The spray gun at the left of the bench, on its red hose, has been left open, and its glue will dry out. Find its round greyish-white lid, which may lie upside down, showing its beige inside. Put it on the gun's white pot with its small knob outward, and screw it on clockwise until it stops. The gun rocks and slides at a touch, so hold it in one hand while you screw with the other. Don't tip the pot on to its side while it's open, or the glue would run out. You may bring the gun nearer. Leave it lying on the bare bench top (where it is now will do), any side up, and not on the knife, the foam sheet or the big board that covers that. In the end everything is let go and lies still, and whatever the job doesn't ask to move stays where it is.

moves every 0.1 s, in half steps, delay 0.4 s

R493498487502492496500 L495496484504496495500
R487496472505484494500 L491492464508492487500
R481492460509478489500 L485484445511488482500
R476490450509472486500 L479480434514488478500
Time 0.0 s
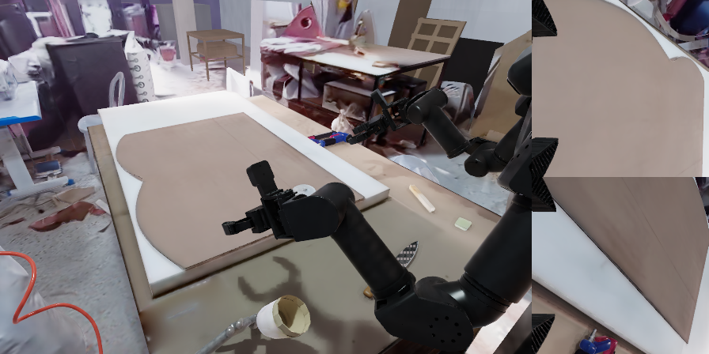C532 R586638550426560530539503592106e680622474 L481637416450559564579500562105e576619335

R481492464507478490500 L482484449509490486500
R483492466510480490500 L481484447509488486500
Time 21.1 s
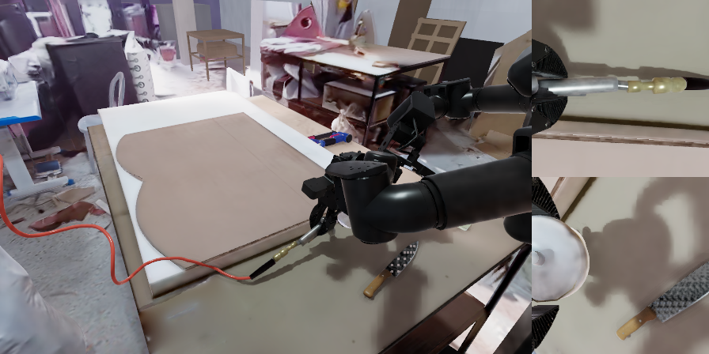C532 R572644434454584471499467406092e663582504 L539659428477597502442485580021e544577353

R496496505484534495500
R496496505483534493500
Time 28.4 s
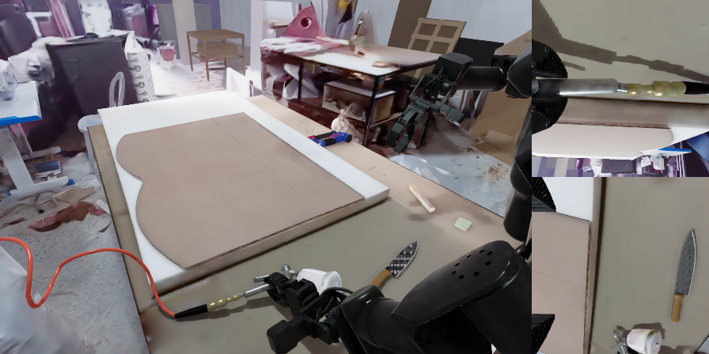C532 R600616473450583475443447437106e712564508 L501665384445545570472410535020e564568295

L497496502
L496496501
L496496501
L498496501
L498498501
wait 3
L498498501503500500525
L498498501503500500525
L501500502500500500521
L504504499499500498508
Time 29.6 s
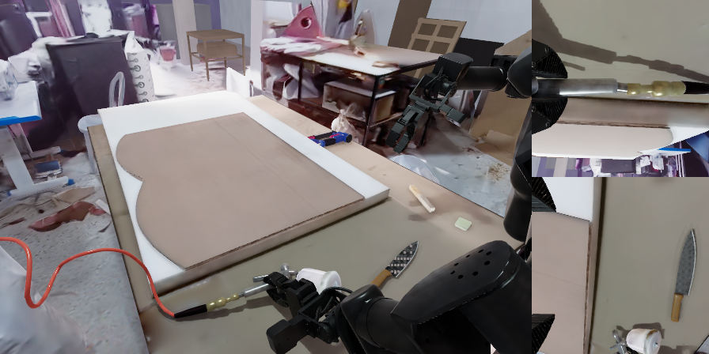C532 R600616473450583475443447437106e712564508 L501665384445544570472410535020e564568295

L506506498
L503504498
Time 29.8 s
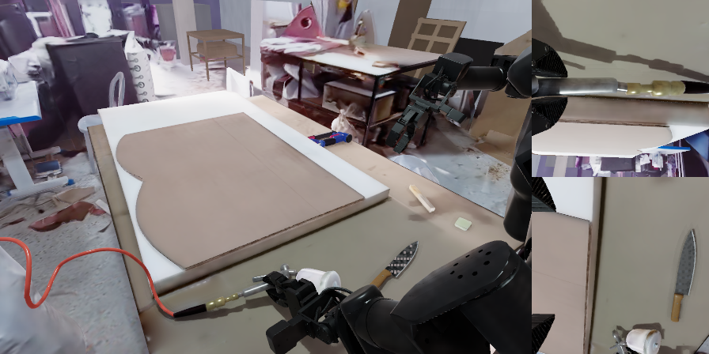C532 R600616473450583475443447437106e712564508 L501664384444543571473410534029e563568295

L502504496
L500504497
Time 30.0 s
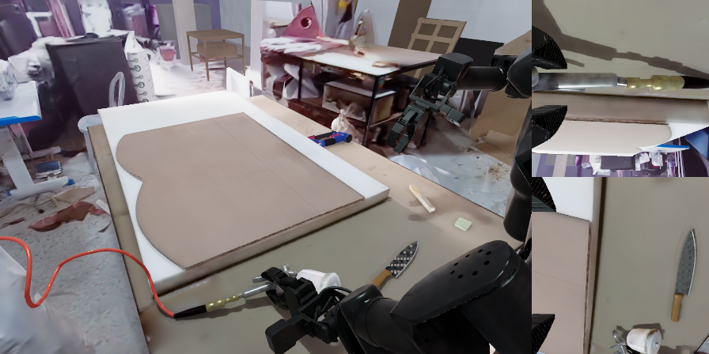C532 R600616473450583475443447437106e712564508 L500664385444543571473410534042e563568295

L515490479
L529476464
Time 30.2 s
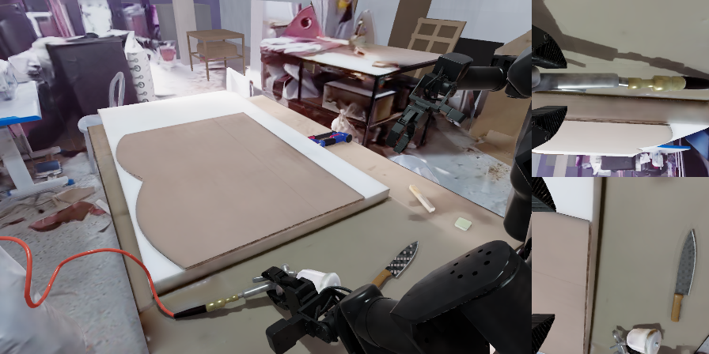C532 R600616473450583475443447437106e712564508 L501664385444543571473410534043e563568295

L544456446
L554440438
